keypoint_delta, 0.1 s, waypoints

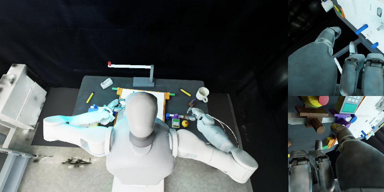R 350 1163 454, -38 92 11, -45 -8 -89, 36, tips -49 -74 200, -45 -120 200, -24 -78 97, -3 -79 92, 16 -86 81. L -131 1139 528, 86 51 10, -25 25 94, 33, tips -47 77 195, -45 119 195, -24 80 99, -4 81 93, 14 86 82. Camera 1281, 1 88 47, 100 -1 0

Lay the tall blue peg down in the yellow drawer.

R500500500502500504498499496t500499500i500501500m500500500 L544510549494510501487521488t500501500i500499500
